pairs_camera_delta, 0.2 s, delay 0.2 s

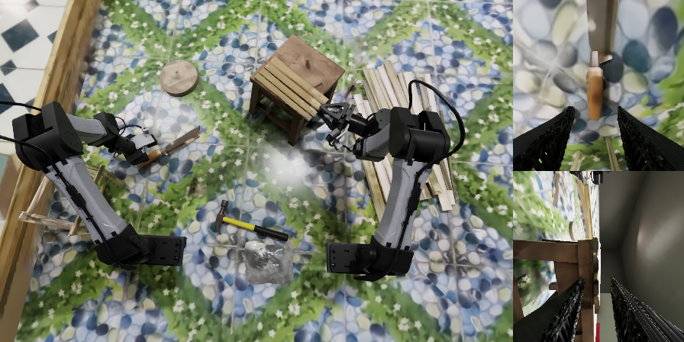R 223 -206 794, -89 -43 14, -3 -26 -97, 39. L -472 -70 975, 11 19 98, 56 80 -21, 60. Camera 1005, -2 -22 -97

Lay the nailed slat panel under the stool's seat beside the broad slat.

R: position x=-1 y=-2 z=+1 rotation rx=+0.3 ry=+0.1 rz=+0.7 grip=+1
